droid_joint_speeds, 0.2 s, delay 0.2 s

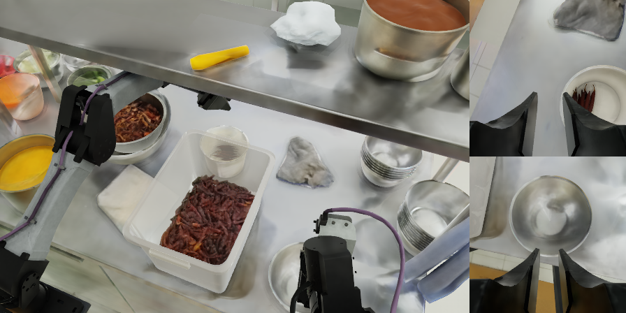R joints 32 49 25 -21 14 14, 222 -202 207, 71 16 -68, 21 -98 0, 21. L joints -5 156 141 -32 48 50, 628 139 186, 40 -78 -49, -92 -35 -18, 29. Camera -61 -153 872, 58 23 -78, 37 -93 0

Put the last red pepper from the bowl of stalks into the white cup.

[0.00, 0.00, 0.00, 0.00, 0.00, 0.00, 0.74, -0.01, -0.01, -0.04, 0.03, -0.01, -0.01, 0.66]
